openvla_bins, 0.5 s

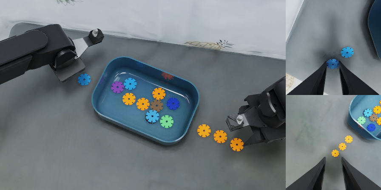R 221 86 957, -38 50 78, -33 -86 39, 38. L -184 -65 1084, -1 26 97, 54 81 -21, 30. Camera 1030, 0 -33 -94

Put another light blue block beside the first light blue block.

128 128 128 128 128 128 97 128 128 129 127 128 128 64
